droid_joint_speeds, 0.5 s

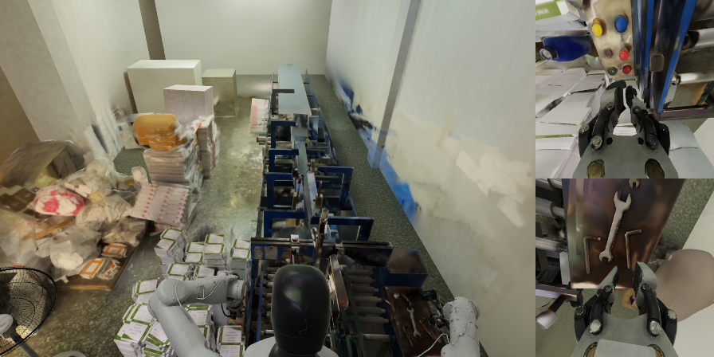R joints -128 8 114 -56 -1 -40 47, 378 -694 337, 35 3 -94, 22 -98 5, 25. L joints 148 46 -133 -107 -41 35 -39, 402 231 316, 11 -2 -99, -11 -99 0, 0. Camera -373 61 1634, 83 2 -55, 3 -100 0

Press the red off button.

[-0.31, 0.14, -0.02, 0.14, 0.11, -0.03, -0.25, 0.80, 0.13, 0.07, 0.00, 0.11, -0.02, -0.04, 0.01, 1.00]
